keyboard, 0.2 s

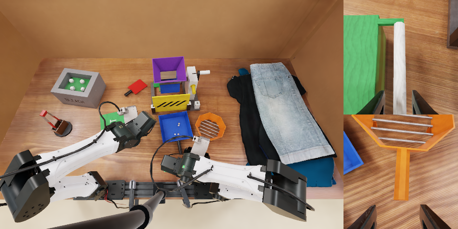R 120 728 198, 33 72 62, 92 -9 -38, 39. L -165 697 306, -17 78 61, 97 1 25, 26. Camera 805, 0 89 46, 100 0 0

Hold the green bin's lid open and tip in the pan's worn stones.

R> a12 r1 s7 k2 q7
